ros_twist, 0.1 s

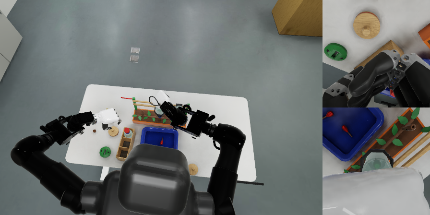R 473 -10 215, 0 0 -100, 72 69 0, 66, tips -37 117 193, -32 202 194, -41 131 146, -61 134 136, -82 139 129. L 377 246 122, -30 -26 -92, 63 -77 1, 39, tips 52 106 186, 56 181 197, 56 125 144, 76 130 135, 97 134 126. Camera -5 -34 1180, 44 2 -90, 8 -100 2

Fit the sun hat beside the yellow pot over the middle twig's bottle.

right_twist: {linear: {x: -0.009, y: -0.119, z: 0.086}, angular: {x: 0.19, y: 0.11, z: -0.13}}
right_gripper: {position: 0.071}
right_thumb: {thumb_x: 0.000, thumb_y: 0.000, thumb_z: 0.000}
right_index: {index_x: 0.000, index_y: 0.000, index_z: 0.000}
right_middle: {middle_x: 0.000, middle_y: 0.000, middle_z: 0.000}
right_ring: {ring_x: 0.000, ring_y: 0.000, ring_z: 0.000}
right_little: {little_x: 0.000, little_y: 0.000, little_z: 0.000}
left_twist: {linear: {x: 0.023, y: 0.082, z: -0.128}, angular: {x: 0.02, y: 0.03, z: 0.21}}
left_gripper: {position: 0.036}
left_thumb: {thumb_x: 0.000, thumb_y: 0.000, thumb_z: 0.000}
left_index: {index_x: 0.000, index_y: 0.000, index_z: 0.000}
left_middle: {middle_x: 0.000, middle_y: 0.000, middle_z: 0.000}
left_ring: {ring_x: 0.000, ring_y: 0.000, ring_z: 0.000}
left_little: {little_x: 0.000, little_y: 0.000, little_z: 0.000}
